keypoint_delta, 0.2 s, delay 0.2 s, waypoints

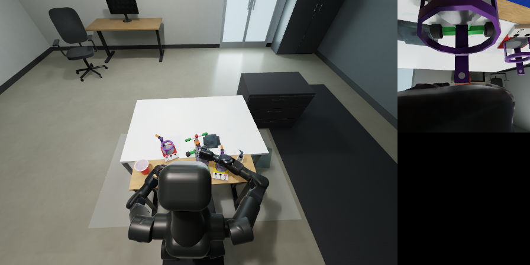R 10 962 623, -31 54 78, -93 -1 -36, 57, tips -55 85 167, -60 158 180, -50 91 113, -69 94 108, -86 95 101. L -91 1094 471, 32 87 -38, 78 0 63, 13, tips -4 121 150, -4 160 159, 16 107 102, 27 112 103, 43 113 105. Camera 1141, 0 78 63, 100 0 0

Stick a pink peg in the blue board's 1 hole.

R499500499506501502497501499t500501500i500499500 L501515498491502494505502506t500500500
